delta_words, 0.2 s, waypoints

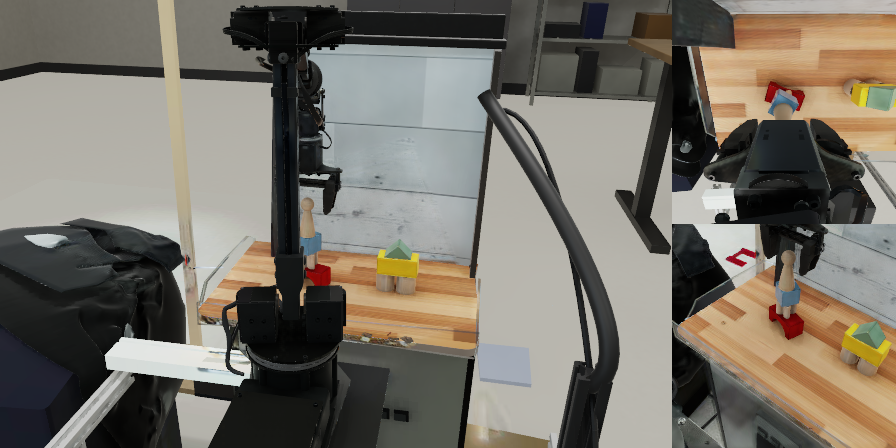R -39 314 809, 0 100 -2, 98 0 -21, 55. Camera 451, 0 39 92, 100 -1 0

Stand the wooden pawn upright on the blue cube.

R right 16 up 51 near 21 tipaway 2 open 1
